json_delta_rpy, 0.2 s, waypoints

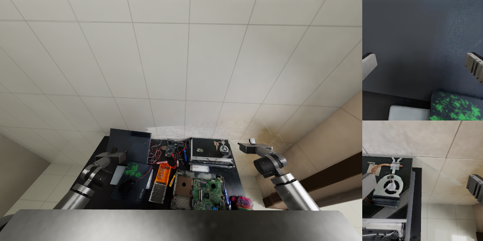R 537 -447 236, 74 -5 -67, -5 -100 2, 78. L 509 425 166, 74 1 -67, 1 -100 0, 78. Base. Camera 80 1 903, 72 0 -70, 0 -100 1

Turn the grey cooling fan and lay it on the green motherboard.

{"right": {"position": {"x": 0.4, "y": 0.3, "z": -1.6}, "rotation": {"roll": 0.0, "pitch": 0.0, "yaw": 0.1}}, "left": {"position": {"x": 0.0, "y": 0.0, "z": 0.1}}, "base": {"forward": 0.0, "left": 0.2, "turn_left": 0.0}}
